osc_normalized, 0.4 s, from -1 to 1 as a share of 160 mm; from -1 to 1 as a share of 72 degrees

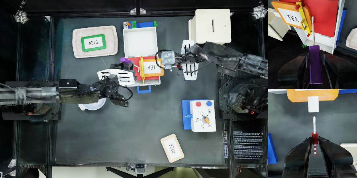R 143 -174 117, 0 17 -99, 100 3 0, 10. L 140 41 186, 54 -45 -72, 10 87 -48, 20. Camera -9 5 871, 7 2 -100, -1 -100 -2

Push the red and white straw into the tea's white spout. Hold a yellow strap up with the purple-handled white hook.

[0.002, 0.002, 0.002, 0.000, 0.000, 0.000, 1.00, 0.000, 0.000, 0.000, 0.000, 0.000, 0.000, 1.00]
